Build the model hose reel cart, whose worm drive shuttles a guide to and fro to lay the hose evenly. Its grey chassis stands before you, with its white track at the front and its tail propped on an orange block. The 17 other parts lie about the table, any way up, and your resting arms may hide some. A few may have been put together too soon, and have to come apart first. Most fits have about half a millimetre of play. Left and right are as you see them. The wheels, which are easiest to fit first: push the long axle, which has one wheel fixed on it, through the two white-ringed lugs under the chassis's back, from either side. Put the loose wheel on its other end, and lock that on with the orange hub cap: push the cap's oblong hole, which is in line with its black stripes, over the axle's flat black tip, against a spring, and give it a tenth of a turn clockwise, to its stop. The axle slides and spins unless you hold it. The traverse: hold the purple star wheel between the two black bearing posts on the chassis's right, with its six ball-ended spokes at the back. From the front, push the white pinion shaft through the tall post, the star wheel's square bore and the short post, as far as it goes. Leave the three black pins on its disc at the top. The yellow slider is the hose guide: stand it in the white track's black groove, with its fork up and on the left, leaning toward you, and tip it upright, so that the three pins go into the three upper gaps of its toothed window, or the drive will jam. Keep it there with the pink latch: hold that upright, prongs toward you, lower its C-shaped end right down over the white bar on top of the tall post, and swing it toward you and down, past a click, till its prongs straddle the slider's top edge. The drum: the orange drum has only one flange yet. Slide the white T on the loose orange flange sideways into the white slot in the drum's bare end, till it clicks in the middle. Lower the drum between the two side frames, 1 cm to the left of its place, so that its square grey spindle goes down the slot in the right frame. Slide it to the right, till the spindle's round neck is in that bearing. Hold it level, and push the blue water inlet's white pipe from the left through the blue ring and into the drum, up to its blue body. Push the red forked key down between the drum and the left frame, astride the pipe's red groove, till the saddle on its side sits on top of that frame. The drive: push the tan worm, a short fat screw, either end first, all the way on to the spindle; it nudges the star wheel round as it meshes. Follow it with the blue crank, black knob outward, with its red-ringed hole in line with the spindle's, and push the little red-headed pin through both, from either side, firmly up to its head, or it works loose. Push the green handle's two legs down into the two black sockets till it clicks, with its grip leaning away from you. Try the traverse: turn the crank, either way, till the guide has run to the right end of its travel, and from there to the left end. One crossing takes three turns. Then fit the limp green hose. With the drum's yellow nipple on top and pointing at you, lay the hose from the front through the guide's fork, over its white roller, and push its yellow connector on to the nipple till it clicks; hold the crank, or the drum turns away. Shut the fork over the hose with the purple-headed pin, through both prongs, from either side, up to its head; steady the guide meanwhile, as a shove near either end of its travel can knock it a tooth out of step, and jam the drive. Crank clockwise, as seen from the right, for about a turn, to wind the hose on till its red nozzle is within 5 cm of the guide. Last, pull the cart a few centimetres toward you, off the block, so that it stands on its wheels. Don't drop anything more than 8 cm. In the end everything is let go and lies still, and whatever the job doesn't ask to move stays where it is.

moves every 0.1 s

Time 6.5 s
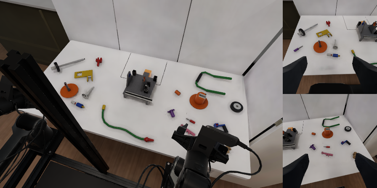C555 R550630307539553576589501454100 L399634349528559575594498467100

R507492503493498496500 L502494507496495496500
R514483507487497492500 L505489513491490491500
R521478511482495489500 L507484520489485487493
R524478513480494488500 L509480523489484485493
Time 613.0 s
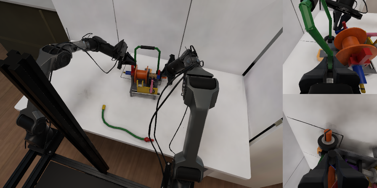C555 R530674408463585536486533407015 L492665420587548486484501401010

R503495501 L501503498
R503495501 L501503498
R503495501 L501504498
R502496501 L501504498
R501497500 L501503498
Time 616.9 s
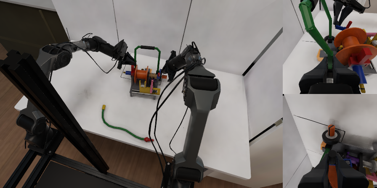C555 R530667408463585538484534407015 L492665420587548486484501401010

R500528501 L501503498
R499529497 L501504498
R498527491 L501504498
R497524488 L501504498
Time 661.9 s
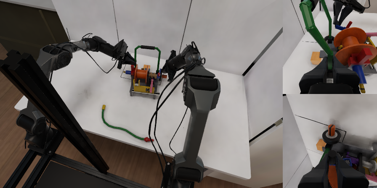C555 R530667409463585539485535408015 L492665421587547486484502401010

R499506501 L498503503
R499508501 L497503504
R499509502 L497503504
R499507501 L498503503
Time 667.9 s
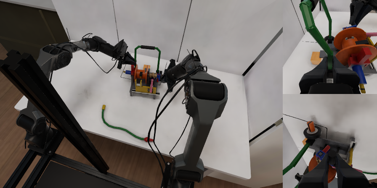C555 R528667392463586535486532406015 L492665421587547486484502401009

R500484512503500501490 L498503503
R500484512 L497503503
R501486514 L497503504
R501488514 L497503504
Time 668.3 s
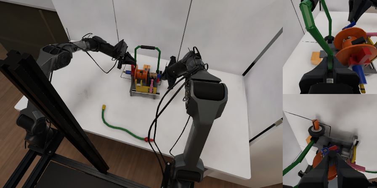C555 R528664394463585536486533407015 L492665421587547486484502401009

R501490514 L497503503
R501493512 L498503503
R500497509 L498503503
R499500507 L497503503
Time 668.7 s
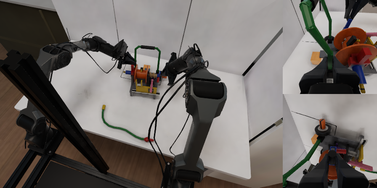C555 R529661398463584539485536408015 L492665421587547486484502401009

R498501504 L497503503
R498501502 L497503504
R498501500 L497503504
R498501500 L498503503
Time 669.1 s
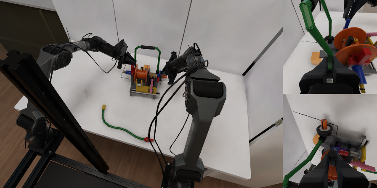C555 R529661400463584539485536408015 L492665421587547486484502401009

R498501499 L498503503
R498501499 L497503503
R498501499 L498503503
L498503503
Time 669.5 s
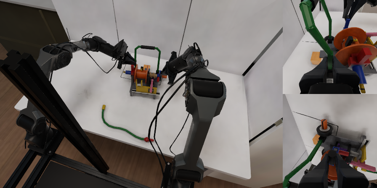C555 R529661400463584539484536408015 L492665421587547486484502401009

L497503503
R498501499 L498503503
L497503504
L497502503
L498502503
R501499499 L499502502
R502498499 L500501500500500500492
R502498499 L499501501500500500521
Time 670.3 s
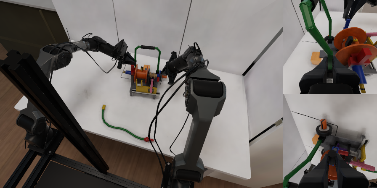C555 R529661399462585538485535408015 L493665420587547486483501401012

R502498500 L499501501500500500521
R502498500 L499500502500499500515
R502498501 L499489508501497498500
R502498501 L499486509502497498500
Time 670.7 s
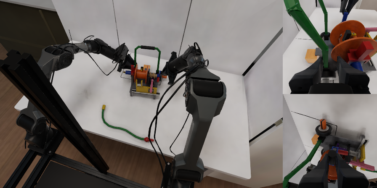C555 R529661399462585538485534407015 L492670418585549483480499402029

R502498501 L499487509501497498500
R501498501 L499487509501497498500
L499488508501497498500
L499489508502497498500
L486482510502498498500
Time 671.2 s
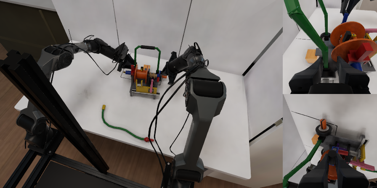C555 R529661399462585538485535407015 L492668418585549483481499402029

L473477511502498498500
L476483509
L473486507499498501500
L470488504497497503500
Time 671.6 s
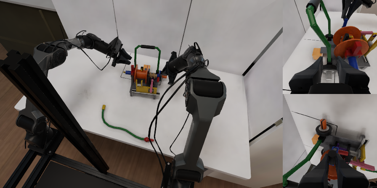C555 R529661399462585538485535407015 L486662421587547486484500401029

L469487500491493506500
L468487499486489508500
L469488498483486510500
L469490497482485510500
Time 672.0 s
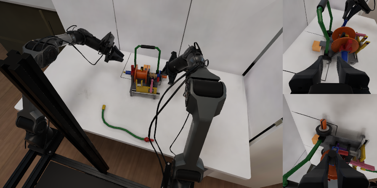C555 R529661399462585538485535407015 L476657421585552488494487401029

L473493493482486510500
L475496491482486511500
L482503485483488512500
L488509481483489514500
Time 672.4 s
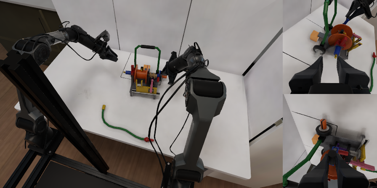C555 R529661399462585538485535407015 L468654416579560489513465407029

L495517476483491516500
L500522472484491517500
L502525470485491518500
L501527471487491519500
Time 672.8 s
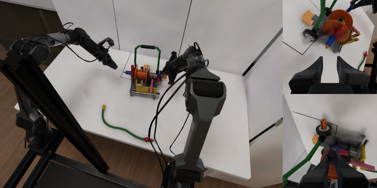C555 R529661399462585538485535407015 L467659406568571482529451417029

L499526472489491520500
L497525472490491520500
L495524473491490521500
L494524473493489521500
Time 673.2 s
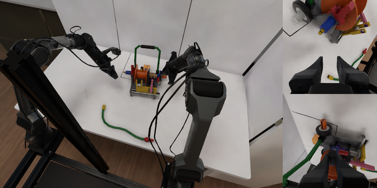C555 R529661399462585538485535407015 L466666394552582476547449428029

L493523474495488521500
L491523474496487521500
L490521476498487521500
L488520477500486521500
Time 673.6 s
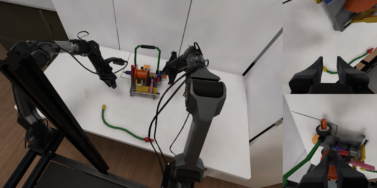C555 R529661399462585538485535407015 L463672385536590475565456438029

L487519479503486521500
L487518480505485520500
L486516482508485519500
L486514483509485518500
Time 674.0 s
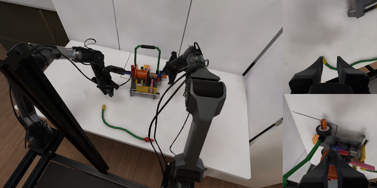C555 R529661399462585538485535407015 L458678375514597482584479451029

L487512486512485516500
L487511487514484514500
L489510488516484511500
L491508490517485508500
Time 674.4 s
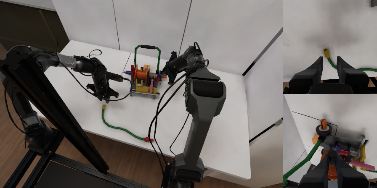C555 R529661399462585538485535407015 L452681368498600495594500465029

L495505496514490505500
L498503497514491502500
L500502497514492500500
L500502496514492499500
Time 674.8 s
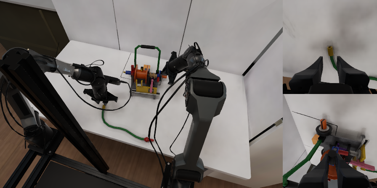C555 R529661399462585538485535407015 L450682366492599509597510478029

L502502498510495498500
L503501498509496497500
L504501497509496496500
L505500495511496495500
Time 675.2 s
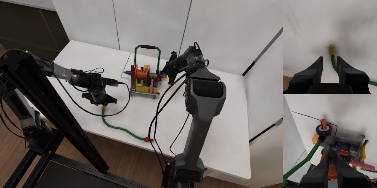C555 R529661399462585538485535407015 L449682364492598519598511486029

L505501495511495494500
L505501497508497495500
L506501500504500497500
L506500501502502498500
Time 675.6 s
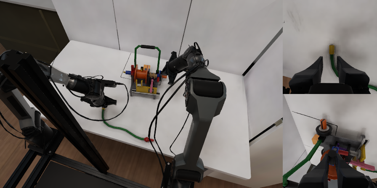C555 R529661399462585538485535407015 L449682363493596526599509492029

L506500501501503498500
L506501501501503498500
L506501501501503498500
L505501500
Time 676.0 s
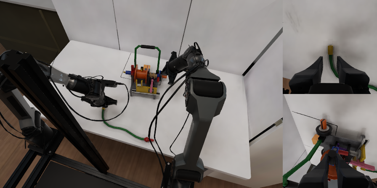C555 R529661399462585538485535407015 L450682363495596526599508491029

L502501500
hold
hold
hold
L498510503499499497500
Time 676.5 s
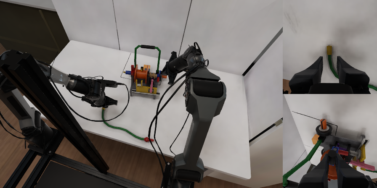C555 R529661399462585538485535407015 L451683363496596527599507489029

L496520507499498493500
L496525508499498491500
L496526509499498492500
L499522507499498494500
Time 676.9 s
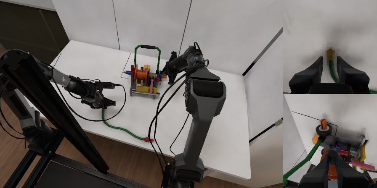C555 R529661399462585538485535407015 L449689365503596526599499490029

L500519506499498497500
L500512505
L499506503
L498503502
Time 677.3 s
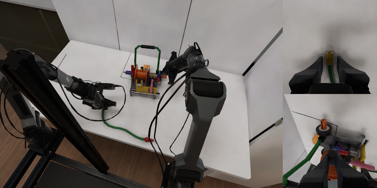C555 R529661399462585538485535407015 L450693366506596526599496490029

L498502502
L498502502500499500471
L498502502500499501471
L499502501500499500485
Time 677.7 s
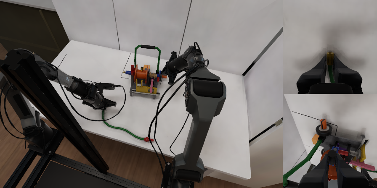C555 R529661399462585538485535407015 L450693366506596526599496490014

L499502500500499500487
L499502500500499501487
L499502500500500501487
L499486499
